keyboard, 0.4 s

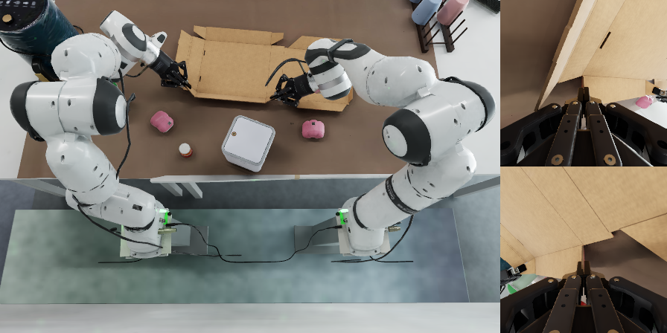R 88 1085 582, -76 65 0, 49 57 -66, 4. L -238 1080 627, 60 76 -25, 78 -49 39, 4. Camera 1131, 0 96 27, 100 0 0

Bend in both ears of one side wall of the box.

R> a1 r2 w6 k6 q3 l1 x4 L> d5 r2 w8 k8 e6 j5 x4
